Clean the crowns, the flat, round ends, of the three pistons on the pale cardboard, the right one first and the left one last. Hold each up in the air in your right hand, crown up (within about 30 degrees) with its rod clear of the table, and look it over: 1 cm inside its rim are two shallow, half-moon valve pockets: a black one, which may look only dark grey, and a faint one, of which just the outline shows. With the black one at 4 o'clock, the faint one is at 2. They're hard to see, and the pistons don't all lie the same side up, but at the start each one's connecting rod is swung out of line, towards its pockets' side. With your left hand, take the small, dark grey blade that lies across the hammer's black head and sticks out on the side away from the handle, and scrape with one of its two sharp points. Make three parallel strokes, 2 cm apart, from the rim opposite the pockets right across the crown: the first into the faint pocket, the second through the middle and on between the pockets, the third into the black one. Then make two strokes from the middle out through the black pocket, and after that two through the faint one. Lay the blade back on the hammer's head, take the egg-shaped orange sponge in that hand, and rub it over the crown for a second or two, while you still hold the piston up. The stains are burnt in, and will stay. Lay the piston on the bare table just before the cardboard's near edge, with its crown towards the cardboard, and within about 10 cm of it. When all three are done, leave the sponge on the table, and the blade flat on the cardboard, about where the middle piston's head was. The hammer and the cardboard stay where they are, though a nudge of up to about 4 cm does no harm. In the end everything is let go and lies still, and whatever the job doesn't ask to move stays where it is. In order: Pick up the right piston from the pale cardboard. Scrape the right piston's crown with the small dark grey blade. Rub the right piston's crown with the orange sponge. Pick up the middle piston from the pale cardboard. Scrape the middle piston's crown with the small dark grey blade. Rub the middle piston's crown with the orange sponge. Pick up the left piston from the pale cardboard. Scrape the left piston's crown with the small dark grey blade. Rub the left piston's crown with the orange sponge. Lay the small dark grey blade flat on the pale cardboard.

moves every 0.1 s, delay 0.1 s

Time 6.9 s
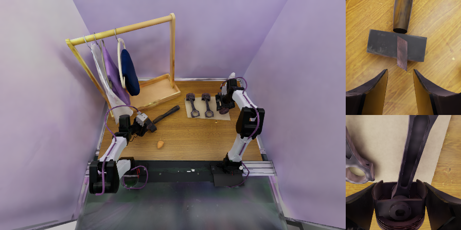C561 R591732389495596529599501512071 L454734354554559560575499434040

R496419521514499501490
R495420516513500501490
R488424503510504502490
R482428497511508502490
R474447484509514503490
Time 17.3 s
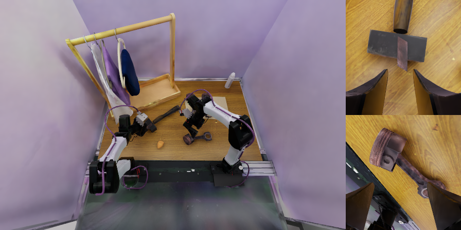C561 R536728340470593477538534586085 L454733354554558560575499434040

R495501492524420523500
R494503492520428520500
R493505493517436518500
R491505493511455513500
R492506491505470509500
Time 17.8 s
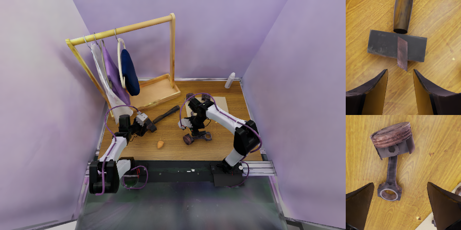C561 R537726341471593478457508590085 L454733354554558560575499434040

R492505491501483507500
R492505490499489505500
R493505489498493504500
R493505489497494504500
R494504490497496504500
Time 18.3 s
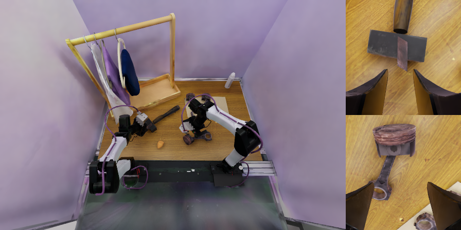C561 R537727340471593477442502581085 L454733354554558560575499434040

R494501494498497503500
R496500497
R497499499
hold
hold
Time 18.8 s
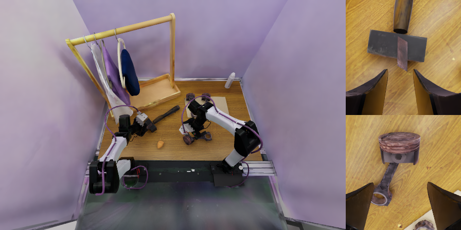C561 R535728338469592474439502579085 L454733354554558560575499434040

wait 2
R499503499
R497507498
R492518493
R490527489
R487535487
R485538490500504500500
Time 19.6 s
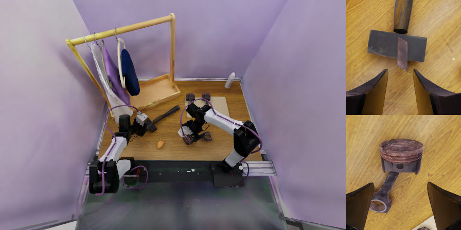C561 R533732335470591473437502577085 L454733354554558560575499434040

R486537495501505500500
R487537497500505500500
R490530500500504499500
R492524501500504499500
R496516501499504498500
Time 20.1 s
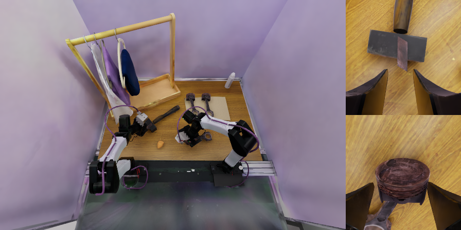C561 R529743332468591474437500578085 L454733354554558560575499434040

R499512501499503498500
R502511500498503497500
R503511499498503497500
R503511499498503497500
R504511498497503496500
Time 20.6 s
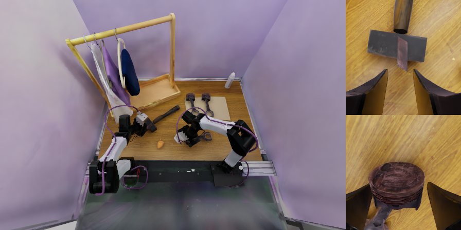C561 R527744333467591476438498579085 L454733354554558560575499434040

R504509498498502497460
R503506499499501497460
R502502500500501499460
R501501501500500499460
R501501501500500499460
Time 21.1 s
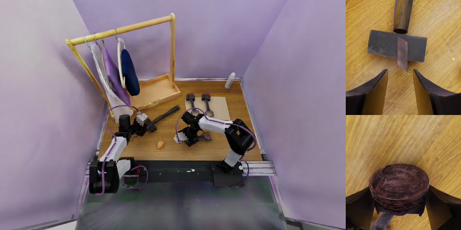C561 R527746332468591474440502580071 L454733354554558560575499434040

R501501501501500499460
R502499501499500501490
R502496501498500502490
R504488502495500507490
R505480503491500512490
R506470503487499517490 L500501500
R507460505485499522490 L500503500
R505451504485498524490 L500506499500501500500
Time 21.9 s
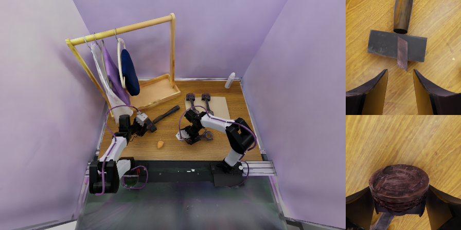C561 R530745333462587469442503581071 L454733354554558560575499434040

R501444505485498527490 L500509498
R500438504486501528490 L501513498
R501434502487504528490 L502517496
R501430500489509526490 L502519495499502500500
R501427499490512525490 L502517495
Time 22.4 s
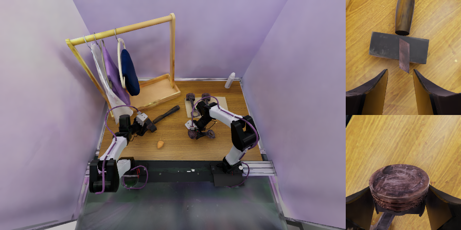C561 R535733337442571459445503584071 L454734355554558561575500434040

R498433499493510522490 L502512496
R494426501496513523490 L504510497
R491421502497515524490 L504510497
R485418504498519526490 L505511497
R484428503498516523490 L505511496497501500500
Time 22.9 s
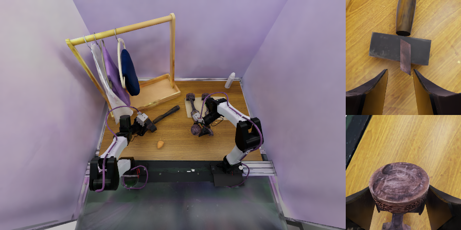C561 R537721338427558463458504591071 L454735356554557562575501433040

R480430504498518523490 L505511497497501500500
R475433506498519524490 L504510498
R470432507499522525490 L504509499
R466431506500523527490 L504508500
R463429507501522528490 L504506501
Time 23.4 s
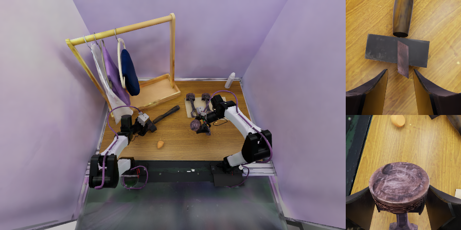C561 R534708340414548483482504598071 L456737356555557560574500432040

R462430511504520529490 L503506501
R463432515506519528490 L502505500
R466438519511520525490 L502504500
R470442522514523523490 L502504500
R473444524518525522490 L502504499
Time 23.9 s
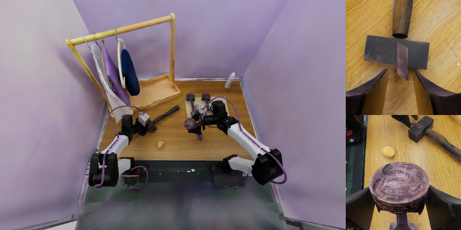C561 R522702340405532506510511599071 L456737356555558560574500432040

R475442526520527522490 L501504499
R482439525521521520490 L500503499
R484435526523520520490 L500503499
R490432525523515519490 L500503499
R489432523524515519490 L500503499
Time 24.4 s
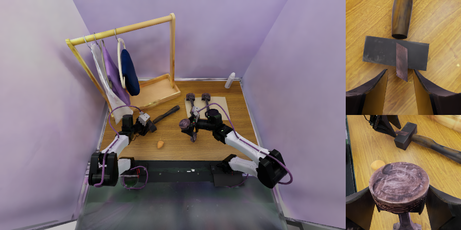C561 R516705342409529528533511594071 L457738356555558560574500432040

R488431520524514519490 L500502499
R490432518524512519490 L500502499
R489430517524512520490 L500502499
R493429518523509519490 L500502499
R494428517522507519490 L500502499
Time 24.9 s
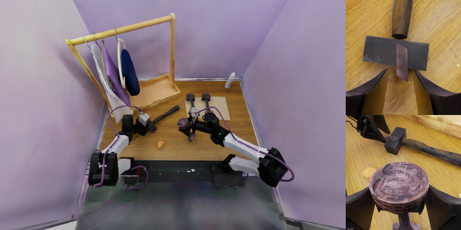C561 R513706344413527541544508589071 L457738356555558560574500433040

R494428515522504519490 L500502499
R494428514522503519490 L500502499
R494429512521502518490 L500502499
R491429512522505519490 L500502499
R488431512522508519490 L500503499
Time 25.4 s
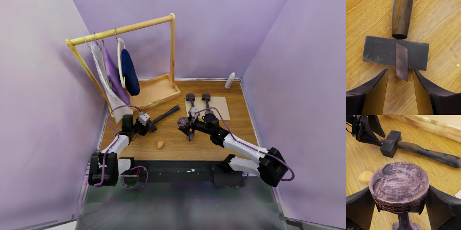C561 R513704345414525545548506588071 L457738356555558560574500433040

R488435512520508519490 L500502499
R490442512518508518490 L500502499
R493448514516509516490 L500502499
R494452512515507515490 L500502499
R495455510514505514490 L500503499
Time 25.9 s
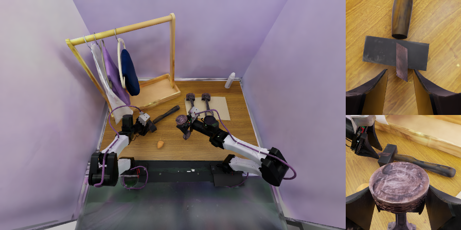C561 R510698346417517553553502584071 L457738356555558560574500433040

R496457510513503513490 L500503499
R496459509512502513490 L500502499
R496460508512501513490 L500502499
R496460507512501513490 L500502499
R496461507511501512490 L500502499
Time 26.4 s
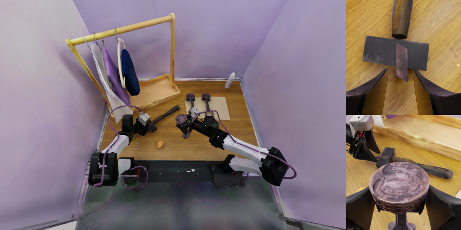C561 R510697347418514555555501583071 L457738356555558560574500433040

R496465506510501511490 L500502499
R497469505509501509490 L500502499
R497473504508501508490 L500502499
R498477504507500507490 L500503499
R498481503505500505490 L500502499
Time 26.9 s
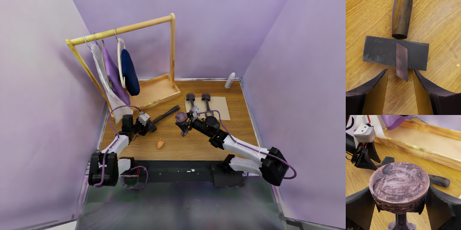C561 R509692348417506556556499583071 L457738356555558560574500433040

R499486502504500504490 L500502499
R499490502502500502490 L500502499
R500492502 L500502499
R500492501 L500502499
R500492502 L500503499
R500492501 L500502499
R500493501 L500502499
R499493501 L500502499
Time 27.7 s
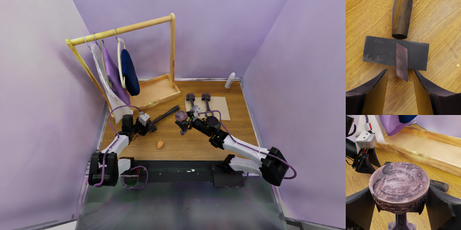C561 R509689349417503556556499583071 L457738356555558560574500433040

R499495501 L500502499
R500496500 L500502499
L500502499
L500502499
L500502499
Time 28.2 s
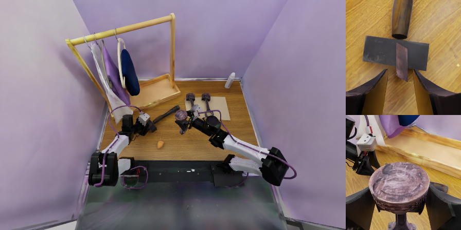C561 R509688349417501556556499583071 L457738356555558560574500433040

R500499499501498502490 L500504498
R500499499502497503490 L501506497
R500498497503494505490 L501506497500500500460
R500500496503492507490 L501506497500500500460
R499505495502491506490 L500502497500500500474
R498512493501491505490 L500497497499500500484
R497519493498493501490 L500488497498500500484
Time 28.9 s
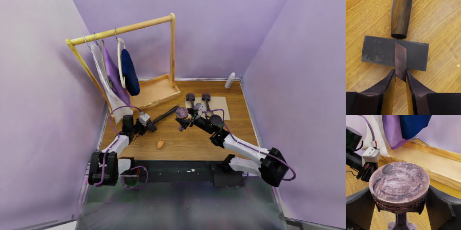C561 R509682350415490551552498585071 L457738356555558560574500433016

R498522493497495499490 L501480496498499499484
R498522494496497498490 L503468495494498497490
R500522495496498498490 L506458495491496495490
R500523497496499498490 L509455492485494492490
R500522498496499497490 L511457486479492489490
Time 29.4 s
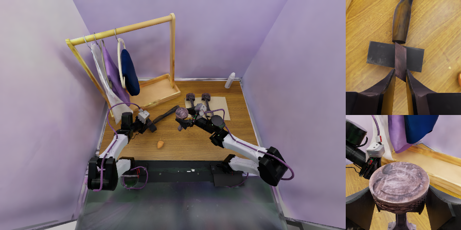C561 R509682349413487547548498588071 L458729357555558560575496434016

R500515499497500498490 L511462480474490488490
R500504500 L512463477471489487490
R501497500 L513463476470490486490
R501496500 L514463475470490486490
R501496500 L514464474469490485490
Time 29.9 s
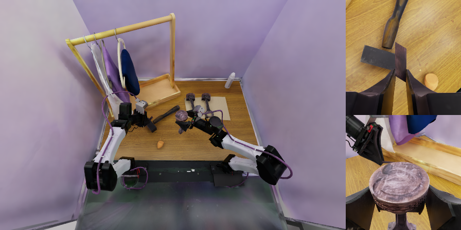C561 R509688348412492547547500588071 L462712357557562554580473447016

R501496500 L516462472469490484490
R500496500 L517460473470491483490
R500496500 L518459473470491483490
R500496500 L519458472470491483490
R500496499 L519457472470491483490
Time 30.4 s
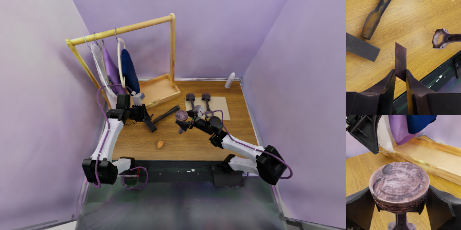C561 R509688348412492547547500588071 L466698354560567544580448470016

R500496499 L521458471470492483490
R500496499 L522459470470491483490
R500496499 L527463466470491482490
R500496499 L532464463470491482490
R500497499 L536466462470491482490
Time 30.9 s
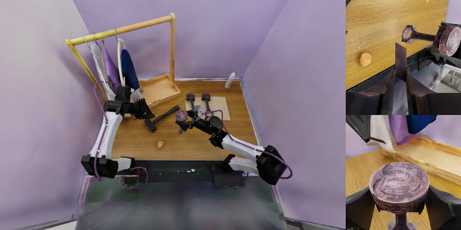C561 R509688348412492547547500588071 L474685349567567533572430497016

R500496499 L537465463471490483490
R500497499 L526471471479492487490
R500497500 L525470472480492487490
L526466471480491486490
L521469475485493488490
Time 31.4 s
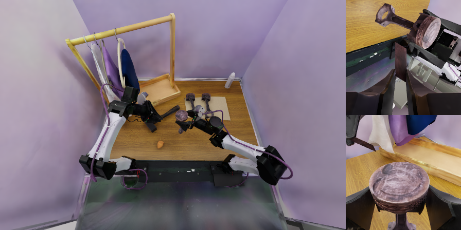C561 R509687348412491547547500588071 L486678340573565522560424526016

L524466474484493487490
L525464476483491486490
L521469480487493488490
L523470484488493488490
L523472490488492488490
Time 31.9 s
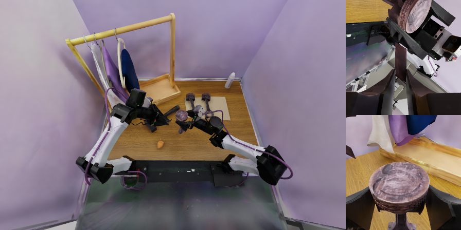C561 R509687348412491547547500588071 L496671333578560516548425545016

L528477500489493490490
L530483509491495492490
L527490522495495495490
L524493528498496497490
L520491526501497498490
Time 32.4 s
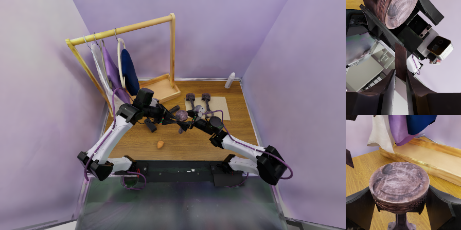C561 R509687348412491547547500588071 L507668334582556513539429558016

L511488516503499498490
L508486512504500497490
L507488509503500498490
L507490509503500498490
L507491508
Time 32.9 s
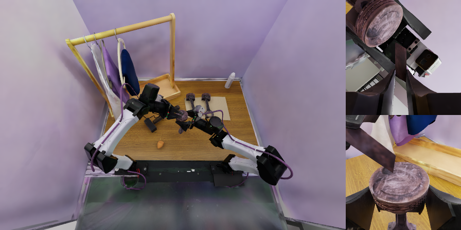C561 R509687348412491547547500588071 L512668341582555514538429559016

L506492507
L504490505
L504489505503500498490
L504490505503500499490
L504490505
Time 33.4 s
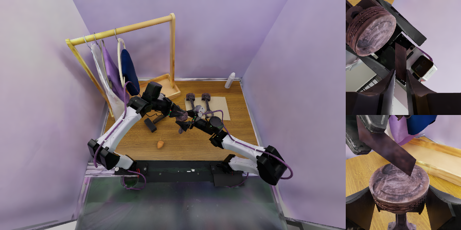C561 R509687348412491547547500588071 L514669344582555515537429559016

L503490503
L501491501
L499490499
L499490499
L499490499
L499490499
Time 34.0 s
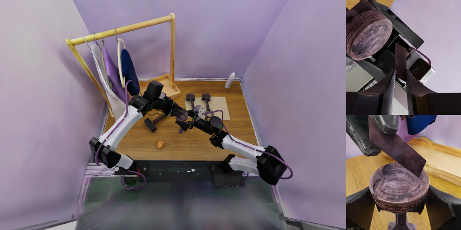C561 R509687348412491547547500588071 L516668346582555515538428559016

L499491499
L498495498
L498499498
L498501498
L498501498
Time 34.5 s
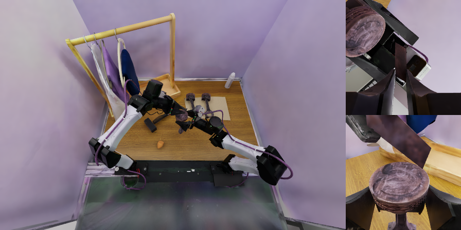C561 R509687348412491547547500588071 L516666346583554516537427557016

L498501498
L498501498
L498501498
L499500498
hold
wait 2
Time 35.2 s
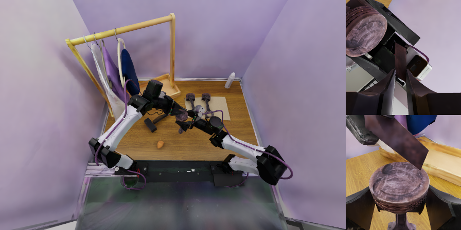C561 R509687348412491547547500588071 L516666346582554516537427557016

L499502500499501499490
L500504500
L500509501498502498490
L502514500497502497490
L502515501496503496490
L502511502497502496490
L502511501499502495490
L502517501500501496490
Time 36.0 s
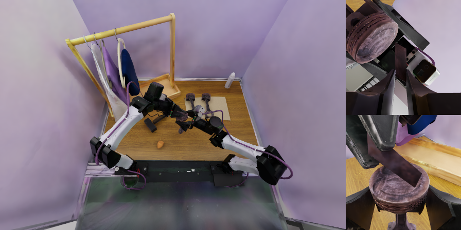C561 R509687348412491547547500588071 L516671345583555512538429559016

L498516497499500497490
R500497500 L494510493
R500495499 L492507489
R501494500 L489507485497500499490
R501494500 L488507484496500500490
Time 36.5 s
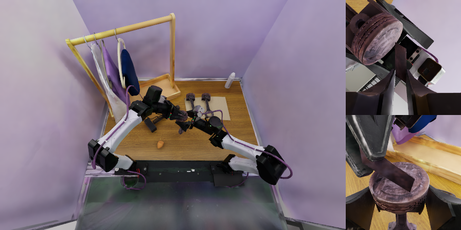C561 R509688348412493547547500588071 L515674343585552513536426557016

R501495500 L488507483496500500490
R501495500 L488507484496500500490
R501495500 L488507484496500500490
R501495500 L491501489496500500490
R501496500 L494496494495500500490
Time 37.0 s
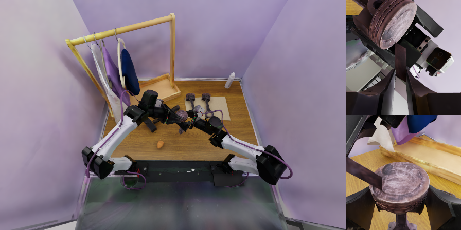C561 R509688348412492547547500588071 L511673336585551514536425556016

R501496500 L497490500495500500490
R501496500 L499483504496500500490
R501496500 L501484511
R501496500 L503493517497500500490
R501496500 L505505524495500501490
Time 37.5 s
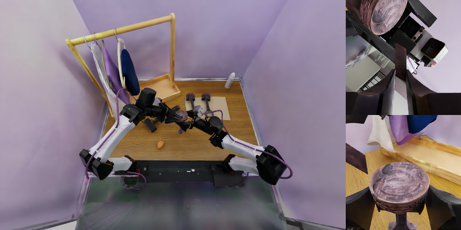C561 R509688348412492547547500588071 L510667336585551514535425556016

R501497500 L505509526495501501490
R500498500 L506506526497501500490
L504502518
L504501514
L504500513
